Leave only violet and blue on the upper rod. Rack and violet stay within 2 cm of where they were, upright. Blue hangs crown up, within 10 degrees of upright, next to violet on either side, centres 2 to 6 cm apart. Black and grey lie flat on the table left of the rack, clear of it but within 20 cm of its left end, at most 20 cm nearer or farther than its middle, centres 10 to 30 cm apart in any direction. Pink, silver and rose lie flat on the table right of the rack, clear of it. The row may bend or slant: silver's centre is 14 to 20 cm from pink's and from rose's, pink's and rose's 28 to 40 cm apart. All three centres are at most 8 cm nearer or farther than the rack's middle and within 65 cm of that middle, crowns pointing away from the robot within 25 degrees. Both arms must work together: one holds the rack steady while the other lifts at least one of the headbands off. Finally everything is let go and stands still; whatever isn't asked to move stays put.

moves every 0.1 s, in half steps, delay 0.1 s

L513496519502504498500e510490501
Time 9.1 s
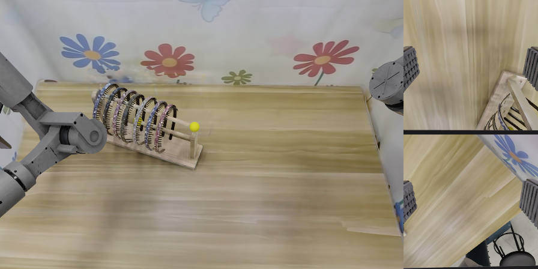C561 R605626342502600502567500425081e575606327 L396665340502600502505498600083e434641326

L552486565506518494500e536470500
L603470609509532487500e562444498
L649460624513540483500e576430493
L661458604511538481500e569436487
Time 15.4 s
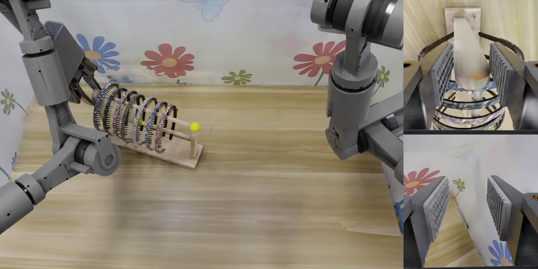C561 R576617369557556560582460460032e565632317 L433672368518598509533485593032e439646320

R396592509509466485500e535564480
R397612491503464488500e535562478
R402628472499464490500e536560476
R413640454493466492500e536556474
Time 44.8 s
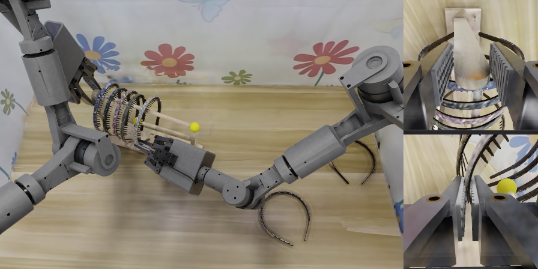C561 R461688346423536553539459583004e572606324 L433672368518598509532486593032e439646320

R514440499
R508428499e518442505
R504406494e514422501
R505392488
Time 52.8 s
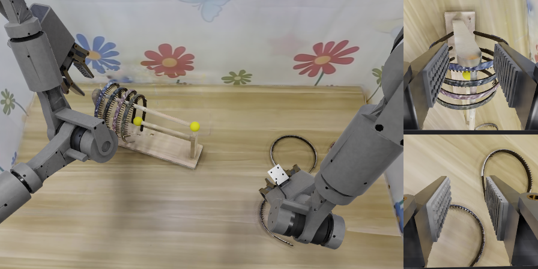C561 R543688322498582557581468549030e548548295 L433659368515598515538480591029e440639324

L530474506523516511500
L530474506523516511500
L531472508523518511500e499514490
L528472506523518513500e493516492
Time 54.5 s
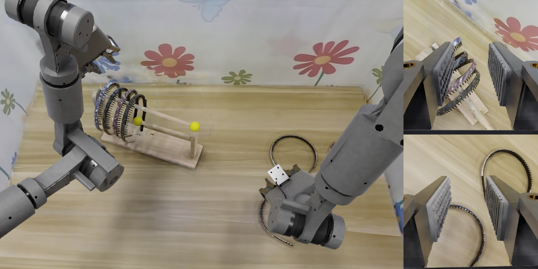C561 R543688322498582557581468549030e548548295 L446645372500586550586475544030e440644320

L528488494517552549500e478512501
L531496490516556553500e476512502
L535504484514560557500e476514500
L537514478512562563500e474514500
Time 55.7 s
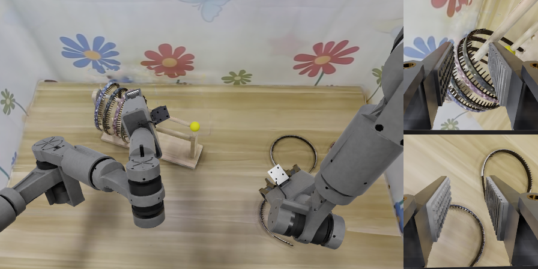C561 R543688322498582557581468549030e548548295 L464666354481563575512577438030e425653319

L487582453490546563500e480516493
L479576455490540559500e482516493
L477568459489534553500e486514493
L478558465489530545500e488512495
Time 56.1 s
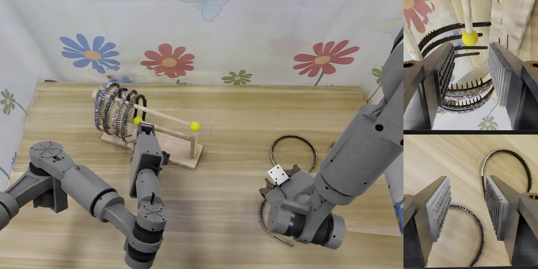C561 R543688322498582557581468549030e548548295 L461682345476560577461566436030e422656317

L478546471490524535500e488510495
L483534479494516524500e492506497
L489520489497508514500e496504498
L496506494498504506500e498502498
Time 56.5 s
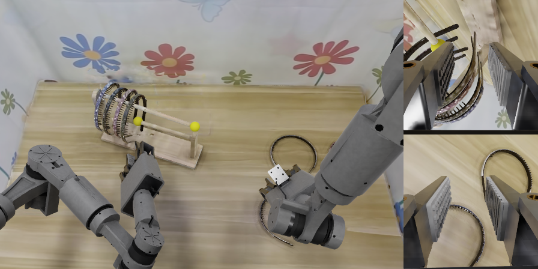C561 R543688322498582557581468549030e548548295 L458689341475559577442554439030e421657317

L498502498
hold
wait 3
L497506508498500502500
L491510519496500502500
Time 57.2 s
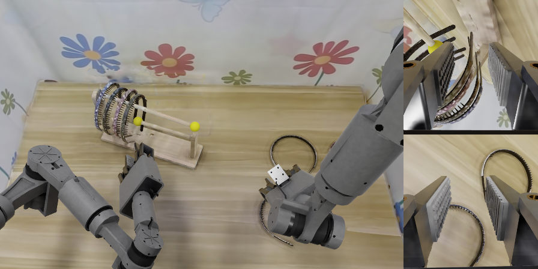C561 R543688322498582557581468549030e548548295 L458690341475560576440552439030e419657317

L490510525496500502500
L489510521
L491512521498500500494
L491514521496500500494
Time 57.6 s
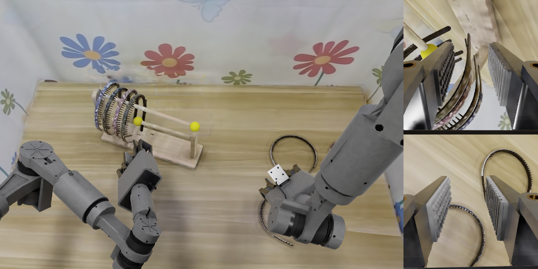C561 R543688322498582557581468549030e548548295 L456693345474561575439550438029e415656319

L489514523498500502495
L491512519
L495506510500500500477e490508495
L498502502498500500477e495510492
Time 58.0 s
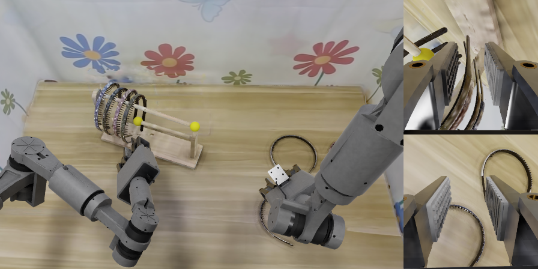C561 R543688322498582557581468549030e548548295 L455695349474562574439549438018e412655320

L500502498498498500487
hold
hold
hold
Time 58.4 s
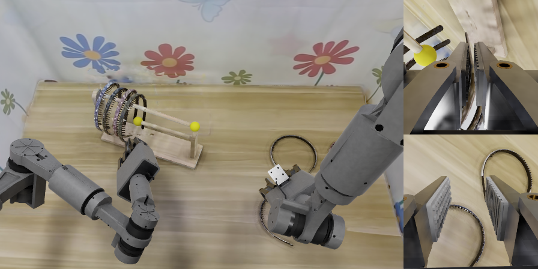C561 R543688322498582557581468549030e548548295 L454695349473562574439549437005e413656320

L512488499502500500496
L524478500504500498496
L531466508506500498496
L531458516506500498496
L523440509
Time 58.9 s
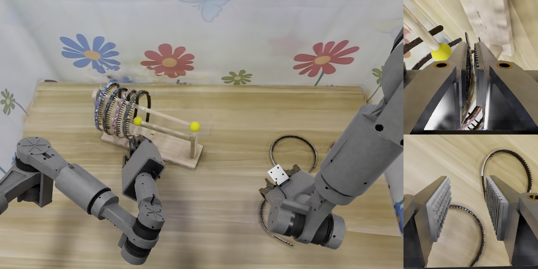C561 R543688322498582557581468549030e548548295 L458690350474560575440551438005e416654320

L512428499
L510408493
L509394489
L512390493
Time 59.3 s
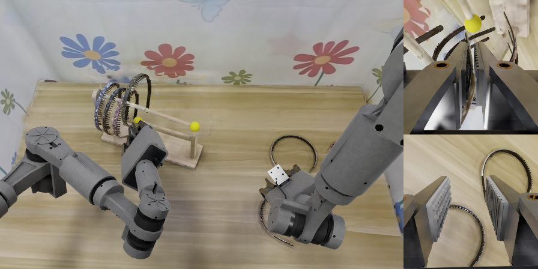C561 R543688322498582557581468549030e548548295 L460670350473559576440551438005e424647323

Re502500502 L508436497e529464512
L508436499
L502454500
L506482500
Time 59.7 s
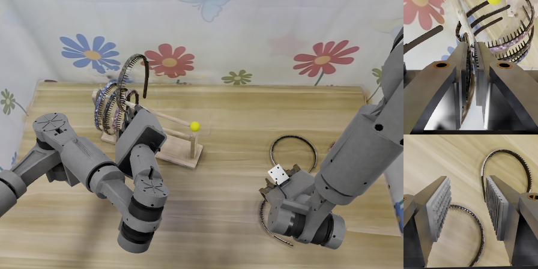C561 R543688322498582557581468549030e548548295 L461657349473559576440552439005e430641325

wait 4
Le500502500
L504500502500500494496e498508496
L510500503499500486496e496516494
L513500507499498480496e493524490
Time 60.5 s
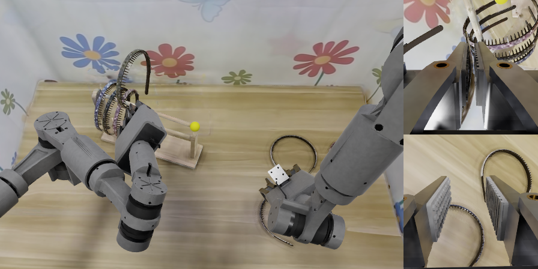C561 R543688322498582557581468549030e548548295 L463656350477561576443555439005e431641324

L513500509498496474496e491530487
L509498513498494470496e489538483
L503494520498490468496e486542477
L494492524500486466496e486546475
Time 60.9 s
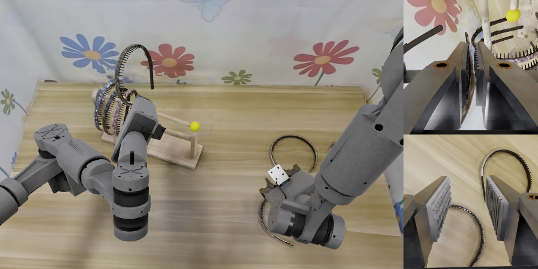C561 R543688322498582557581468549030e548548295 L465655353487565575458565437005e428648321

L478490530502484464496e484548471
L460490535504480466496e482552467
L442492536506474468496e484550463
L424494535506470472496e483548461
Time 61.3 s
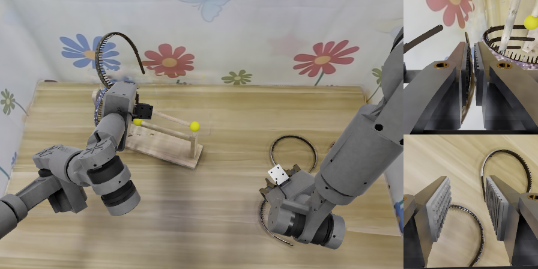C561 R543688322498582557581468549030e548548295 L457652360493564576486575436005e425658314

L408500532505466478496e485546461
L394506527505464482496e485544459
L383512518505462486496e483542457
L376518506503462490496e485540459
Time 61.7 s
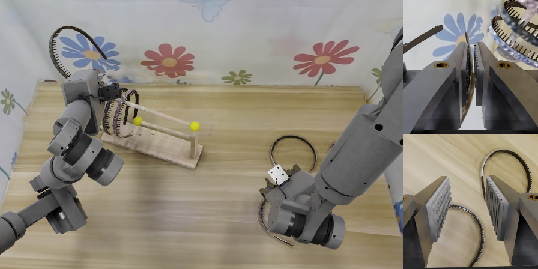C561 R543688322498582557581468549030e548548295 L438651366483562577510579439005e422666307

L377520496502464494496e487534461
L383520488500466496496e488530465
L397520483500470498496e490524469
L416518479498474500496e492520472
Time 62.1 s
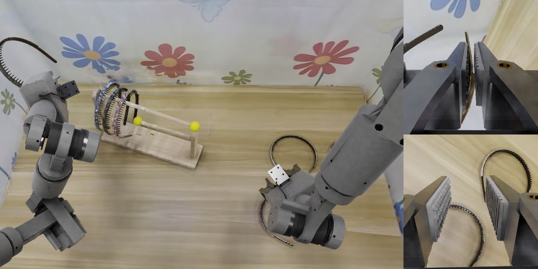C561 R543688322498582557581468549030e548548295 L413654365467561572529579446005e420673300

L439514482498482502496e495514480
L465508488500490502496e495508488
L488506495e498504494
hold
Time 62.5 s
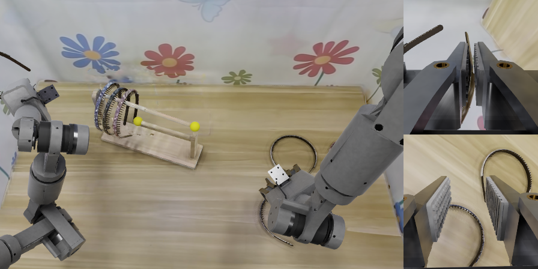C561 R543688322498582557581468549030e548548295 L402657362458561567534579449005e418676296

hold
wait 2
L500502502e500500500
L501506510502502498496e495506492
L501514520504504498496e491514481
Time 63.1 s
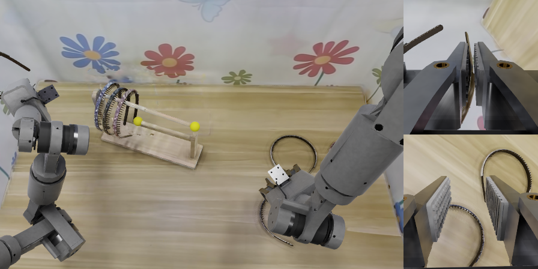C561 R543688322498582557581468549030e548548295 L402657362459561568534579449005e418677295

L502526528504504496496e484520469
L504536534506506494496e479526459
L508544538507508491496e474530448
L510556537507508487496e474530438
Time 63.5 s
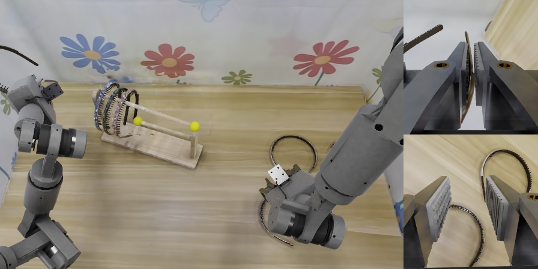C561 R543688322498582557581468549030e548548295 L404663371466559573535581452005e414682286

L514566537507508484496e471530432
L518574531507508480496e469528426
L520580523506506476496e469526420
L519584515506506472496e468522414
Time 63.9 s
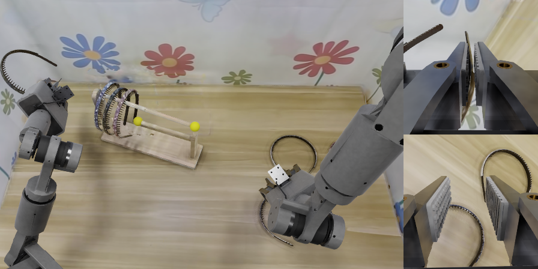C561 R543688322498582557581468549030e548548295 L409677379480557579545578456005e408687271

L516586507506504468496e470518410
L512584497504502464496e472512410
L509578489504500464496e472508412
L503570484506496464496e474502414
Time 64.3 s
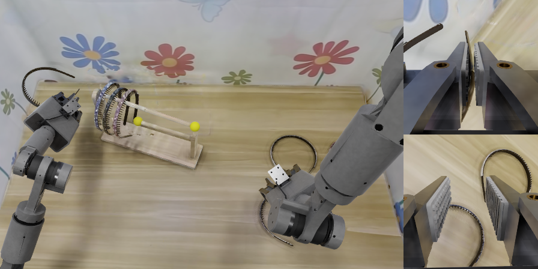C561 R543688322498582557581468549030e548548295 L413692380497556583563565458005e402690254

L499564478504496464496e479498417
L494556474502494466496e481496425
L488544475502492470496e484492433
L486534477502492474496e486492443
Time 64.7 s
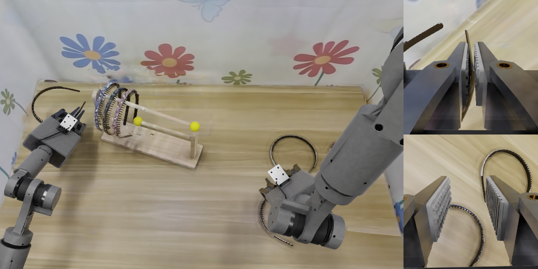C561 R543688322498582557581468549030e548548295 L413703376508552585579548463005e398690239

L487526479503494478496e491492452
L489520483503496484496e494492462
L491512489501496492496e497496478
L496508494e497498492
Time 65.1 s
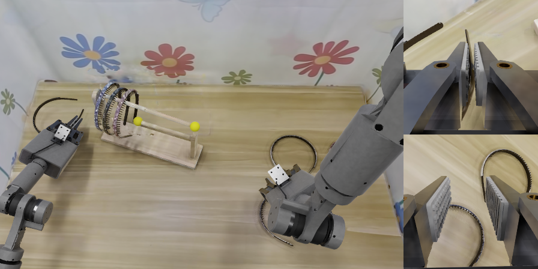C561 R543688322498582557581468549030e548548295 L411707373511549586586539466005e396689231

L500502500
hold
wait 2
L500512500
L500524500
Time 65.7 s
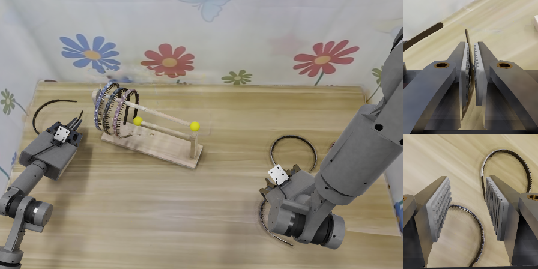C561 R543688322498582557581468549030e548548295 L411708372511549586586539467005e395688230

L498526498e466496496
L498522498e454496499
L498520500
L498512500500500500520
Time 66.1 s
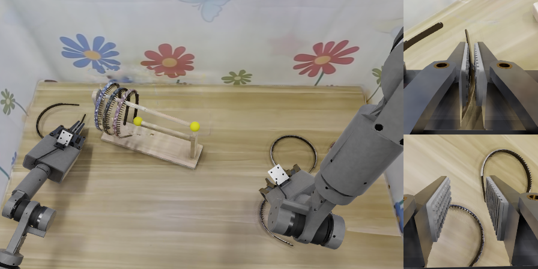C561 R543688322498582557581468549030e548548295 L411713372512549586586538467005e391688229

L500502500500500500520e490500503
L500500500498500500518e488500503
L500500500500500500505
hold
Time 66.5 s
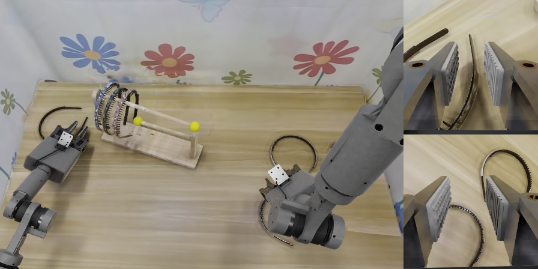C561 R543688322498582557581468549030e548548295 L411713372512549586587538467023e390688229

hold
hold
L500454500500500500509
L500408500500500500509
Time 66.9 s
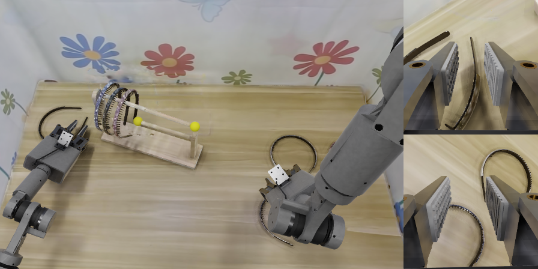C561 R543688322498582557581468549030e548548295 L410713372511550586587537467024e389688230

L493420490499494512507e472502536
L484454477496486524500e490502527
L484468471494486528500
L484466471496484524500
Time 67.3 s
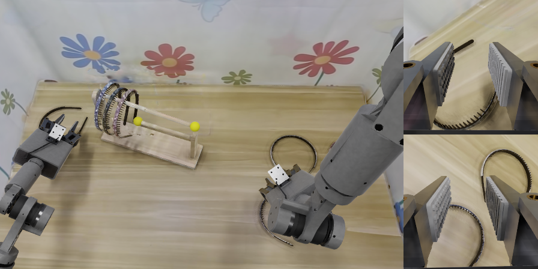C561 R543688322498582557581468549030e548548295 L406699367495554584582550473030e387688237

L486466471496484524500e512504533
L484468471494484524500e497504546
L482464475496486528500
L484466473496486526500
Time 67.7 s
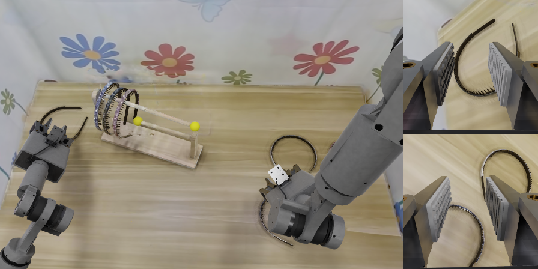C561 R543688322498582557581468549030e548548295 L401692360474554580574564480030e391689243

L495482484497492514500e502502534
L504494498e485500523
L502496504
hold
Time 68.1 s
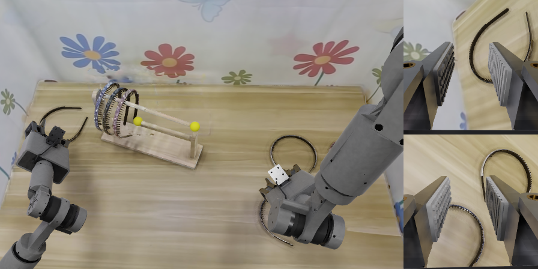C561 R543688322498582557581468549030e548548295 L401690358468554578571568481030e392690248

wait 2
R492504501500498502500e502502504
R470510506500492504500e501512512
R441520512500484506500e501526522
R413528516503476510500e502540532
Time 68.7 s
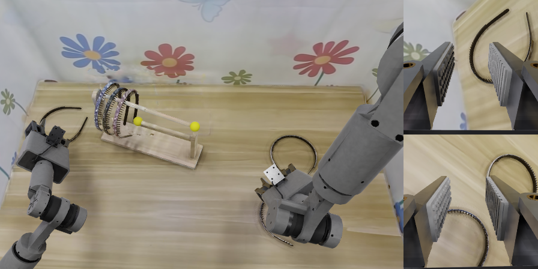C561 R536690324492582557579470554030e548552298 L401690358468554578571568482030e392690248

R391534517503470514500e503554540
R373534516505468516500e505566544
R361530519509466519500e505578546
R353526518514466523500e505588546
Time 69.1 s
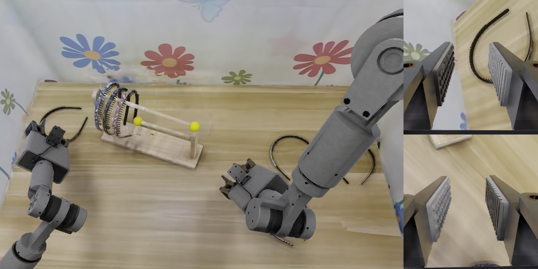C561 R513695328472577557568475568030e549562305 L401690358468554578571568482030e392690248

R355518520518470523500e509594544
R359508521520472525500e510598537
R371498525522476525500e514598533
R387492525524482524500e516598527
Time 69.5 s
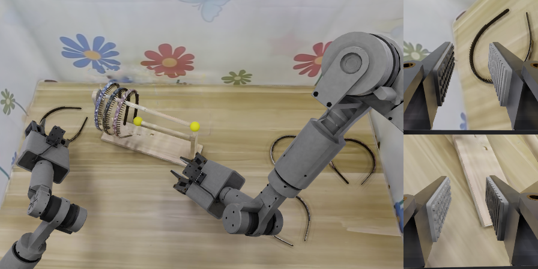C561 R479696335443558558554473580030e551584314 L401690358468554578571568482030e392690248

R404486526524486522500e515596519
R422484527525490520500e515588513
R440482530523494519500e514582507
R457484523521496515500e514570503
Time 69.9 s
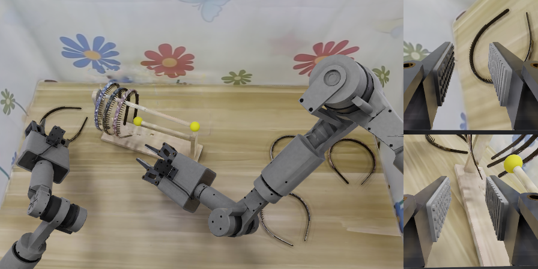C561 R460692341430537561551466579030e554602317 L401690358468554578571568482030e392690248

R471486520519498511500e512558501
R483492515513500507500e510542499
R493496509506502504500e506524500
R496498502e502510500
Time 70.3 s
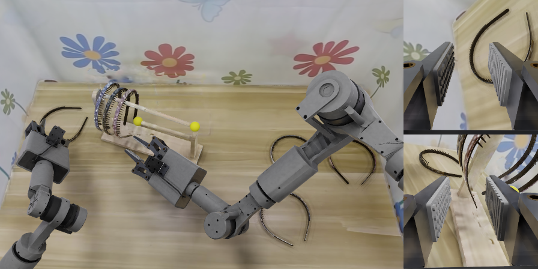C561 R456689345428526564553461575030e556611318 L401690358468554578571568482030e392690248

hold
hold
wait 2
R493506509504500500496
R485512515506498500500
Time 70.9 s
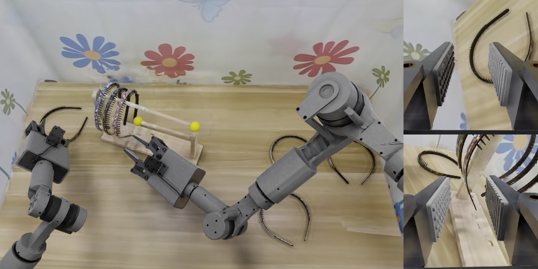C561 R456689345428525565554460575030e556613318 L401690358468554578571568482030e392690248

R481514515506498498500e512538497
R481514515506500498500e518546499
R491512513
R489510513502502500500
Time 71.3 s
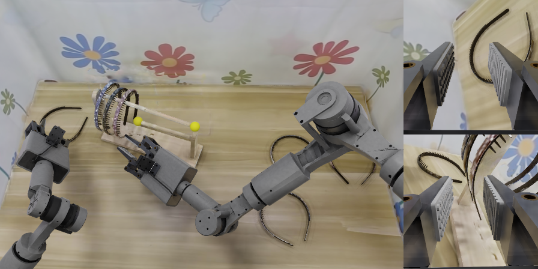C561 R451692348428523565552456573026e557620316 L401690358468554578571568482030e392690248

R481508515504500498500
R479510517e514536495
R479508517502500500500e520544497
R491510515
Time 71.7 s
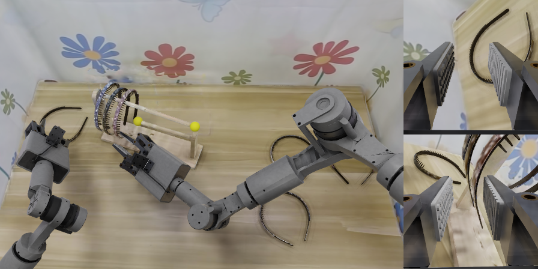C561 R447693350427522565551454573026e557623315 L401690358468554578571568482030e392690248

R498504506502500500475
R500502500500500500475
R500500500500500500484
hold
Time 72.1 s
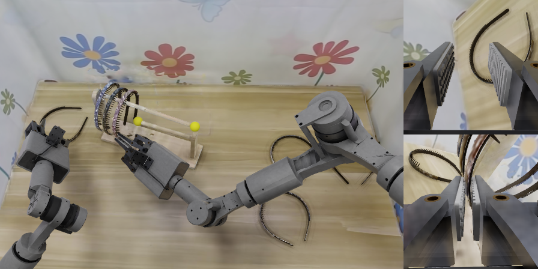C561 R447694352428522566552454572005e559626315 L401690358468554578571568482030e392690248

hold
hold
R510494497
R520490495
R524488494e539512513
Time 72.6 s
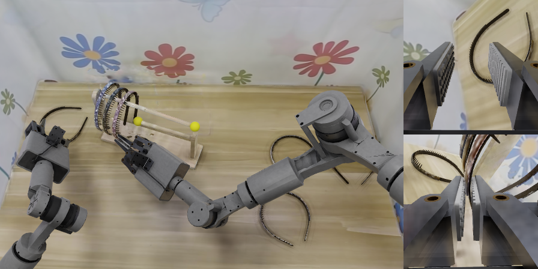C561 R447693351427522565551454573005e560626316 L401690358468554578571568482030e392690248

R526488494e543516513
R524494496
R532478498
R542462495
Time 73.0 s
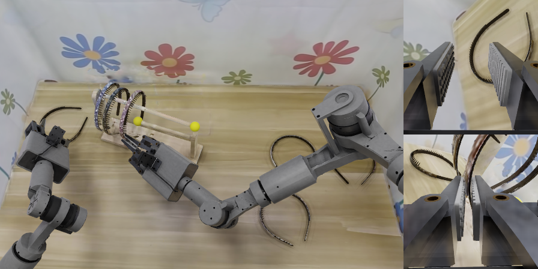C561 R454690350427522565551454573005e567625319 L401690358468554578571568482030e392690248

R530444498e538468522
R514432499e527462518
R508408495
R505392490
